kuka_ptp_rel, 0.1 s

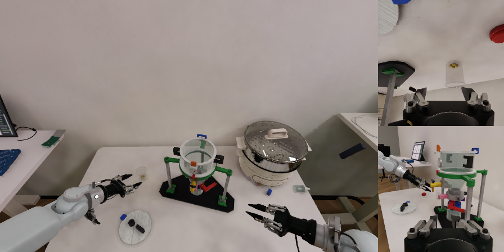R joints -59 7 -17 101 58 30 -32, 394 -214 200, 48 84 -26, 87 -50 0, 28. L joints 30 -31 35 -81 121 1 -11, 587 264 84, 71 -49 -50, 56 83 0, 70. Camera 100 -9 833, 76 2 -65, 2 -100 -1

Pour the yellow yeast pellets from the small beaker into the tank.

R: GRIP(29.3)
L: PTP_REL {A1 -0.84, A2 -1.06, A3 0.25, A4 2.15, A5 0.74, A6 -0.02, A7 -1.97}
L: GRIP(71.1)
